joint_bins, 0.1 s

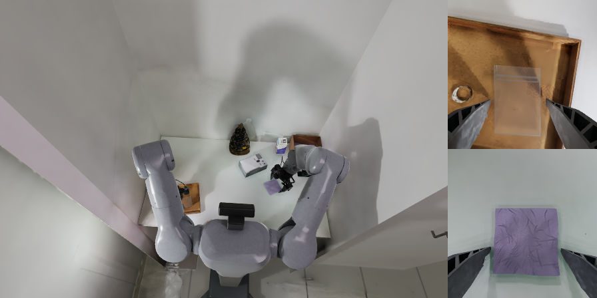R joints -145 70 91 -90 61 -31 37, 381 -218 13, -15 31 -94, 90 44 0, 82. L joints 127 78 -66 -131 -87 -19 -11, 249 266 16, 8 -21 -97, -94 -34 0, 66. Camera -194 25 1187, 56 3 -83, 6 -100 0

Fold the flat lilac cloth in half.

128 128 128 128 128 128 128 203 128 128 128 128 128 128 128 205
